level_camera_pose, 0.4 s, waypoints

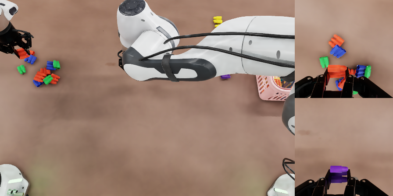R -34 792 430, 0 100 -1, 100 0 3, 36. L -511 793 524, 0 100 0, 94 0 34, 36. Camera 892, 0 93 38, 100 0 0
R491698358500600499600500503036 L372698381500600500594500534036

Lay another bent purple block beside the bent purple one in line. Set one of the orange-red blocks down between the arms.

R522701357500600499600500502000 L410701374502599486597502525000
